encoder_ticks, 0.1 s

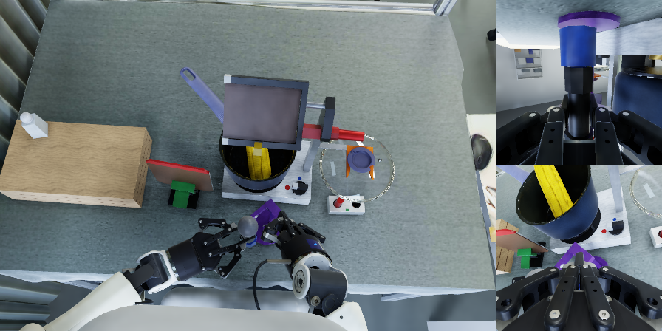R joints 8 -8 29 -131 76 40 68, 323 -97 168, 68 24 -69, -6 -92 -38, 0. L joints -6 20 -51 -82 106 18 -20, 304 -26 101, 45 -89 -6, 89 45 0, 26. Camera 122 -36 988, 36 1 -93, 4 -100 0
2140,1961,2374,563,2916,2504,2818,0,1984,2271,1472,1119,3257,2248,1821,26

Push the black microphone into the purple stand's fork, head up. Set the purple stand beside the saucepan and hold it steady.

2161,1984,2285,562,2795,2490,2789,0,1984,2270,1471,1121,3256,2248,1820,0
